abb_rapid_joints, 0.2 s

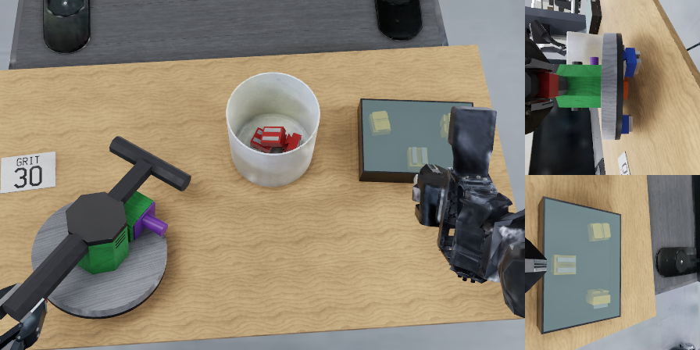R joints 5 -27 7 -113 -54 54 -38, 435 -274 99, 64 -7 -76, -10 -99 0, 0. L joints -80 79 -157 -114 -136 43 -29, 279 253 172, 76 -52 -40, 56 83 0, 30. Camera 121 -14 895, 39 -3 -92, -7 -100 0
T_ROB_R: MoveAbsJ [5.3,-27.5,6.5,-112.9,-53.7,53.5,-37.7], vmax, fine, tool0;
T_ROB_R: g_MoveTo 0.0;
T_ROB_L: MoveAbsJ [-79.7,79.0,-157.2,-114.3,-136.3,43.1,-29.5], vmax, fine, tool0;
T_ROB_L: g_MoveTo 29.9;

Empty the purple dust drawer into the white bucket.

T_ROB_L: MoveAbsJ [-66.8,70.4,-154.1,-102.0,-141.0,56.6,-37.5], vmax, fine, tool0;
T_ROB_L: g_MoveTo 0.0;
